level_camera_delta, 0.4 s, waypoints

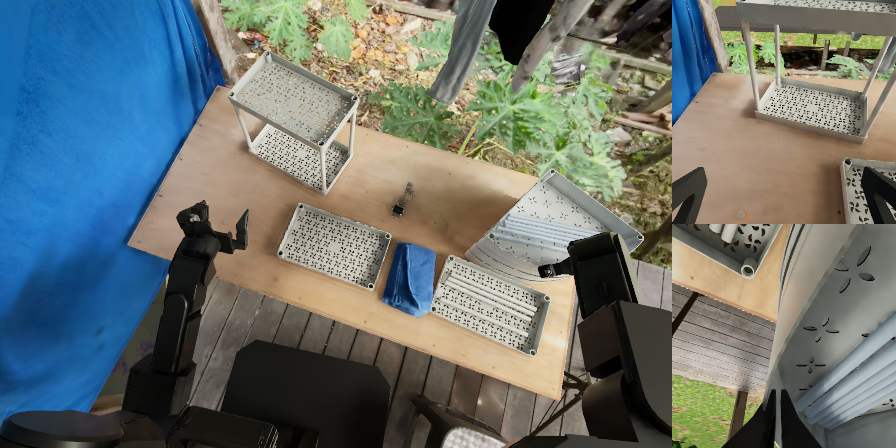R 549 834 190, 34 94 6, -16 -1 99, 3. L -258 787 314, 20 35 91, 98 2 -22, 99. Camera 1026, -1 94 34, 100 1 0

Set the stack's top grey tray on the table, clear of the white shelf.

R490457490501501500497
